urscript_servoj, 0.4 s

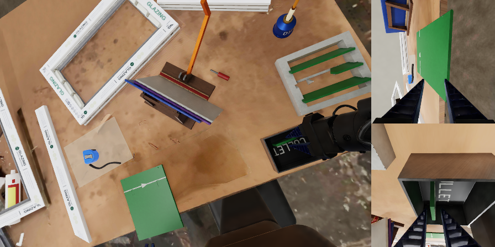R joints 24 -52 -16 -135 -80 83 19, 173 -253 57, 8 40 -91, -100 4 -7, 27. L joints 23 76 -96 -99 -113 91 25, 14 326 45, 85 -30 -44, -47 -1 -88, 38. Camera 258 -78 692, 16 17 -97, -39 -89 -22
servoj([0.4275, -0.9060, -0.2875, -2.3538, -1.3937, 1.4419, 0.3229]) # right
rq_move(190) # right
servoj([0.3992, 1.3243, -1.6784, -1.7326, -1.9718, 1.5814, 0.4426]) # left
rq_move(160) # left

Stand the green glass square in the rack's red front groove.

rq_move(188) # right
servoj([0.3729, 1.2605, -1.6741, -1.6296, -2.0036, 1.5760, 0.4222]) # left
rq_move(162) # left
